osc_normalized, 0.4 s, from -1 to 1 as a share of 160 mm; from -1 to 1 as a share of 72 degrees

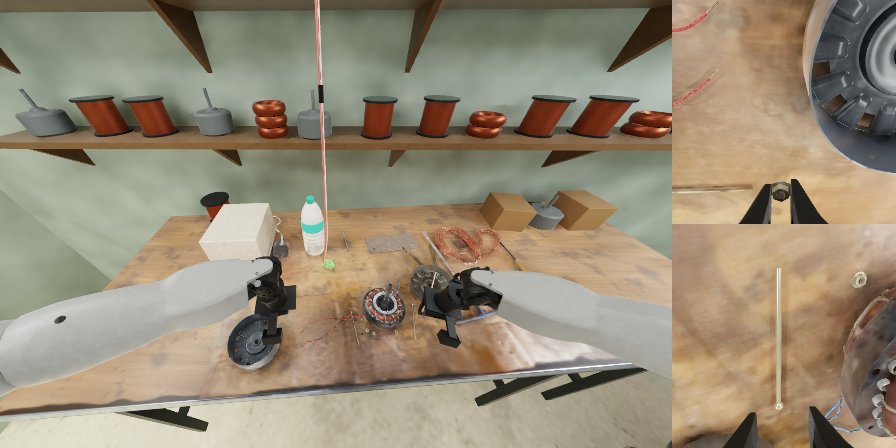R 451 -209 71, 18 24 -96, 16 95 27, 25. L 443 220 97, 12 2 -99, -11 99 1, 10. Base. Camera 155 62 672, 77 0 -64, 0 -100 0

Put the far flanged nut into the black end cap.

[0.006, -0.005, 0.002, 0.000, -0.002, -0.002, 0.41, -0.200, 0.452, -0.022, 0.012, -0.036, 0.097, 1.00, 0.000, 0.000, 0.000]
